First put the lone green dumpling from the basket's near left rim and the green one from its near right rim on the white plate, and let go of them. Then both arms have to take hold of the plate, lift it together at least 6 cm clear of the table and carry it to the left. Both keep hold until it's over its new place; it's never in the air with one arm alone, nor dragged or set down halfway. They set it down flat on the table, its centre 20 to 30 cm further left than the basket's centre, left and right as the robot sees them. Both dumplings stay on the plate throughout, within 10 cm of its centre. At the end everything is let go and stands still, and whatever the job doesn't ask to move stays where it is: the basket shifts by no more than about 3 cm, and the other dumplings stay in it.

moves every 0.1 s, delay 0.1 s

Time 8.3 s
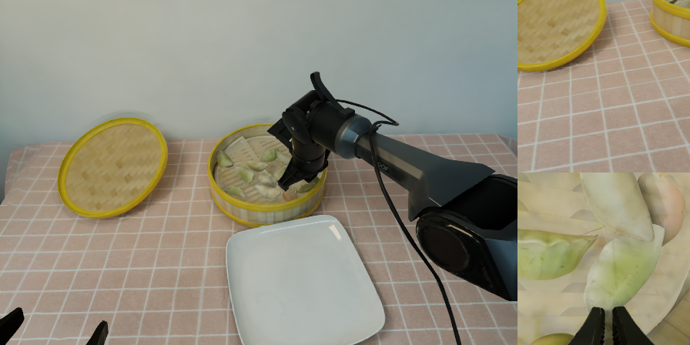C546 R523627365512593534574469560003 L436603286506537593598513489099

R490460505509499505506
R489461507509498505505
R488464508509498505500
R487465508509498505500
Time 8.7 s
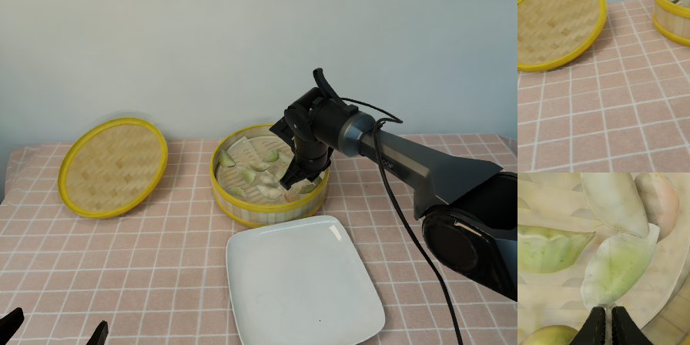C546 R524625364512593534574469559004 L436603286506537593598513489099

R487465508509498505500
R486465508509498505500
R487469507508498505500
R488477506507498504500
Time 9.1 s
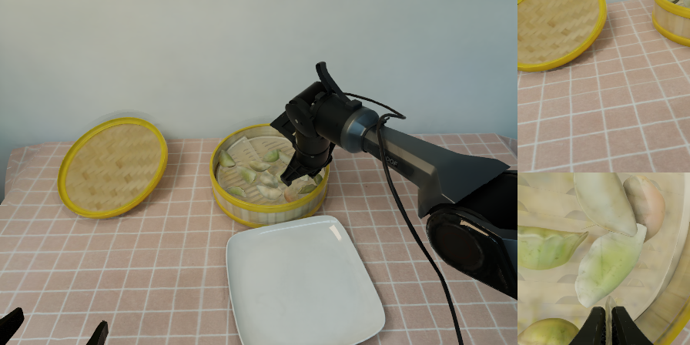C546 R524621364512593536575468558004 L436603286506537593598513489099

R490486505505498503500
R492494504503499502500
R494498503
R497500501
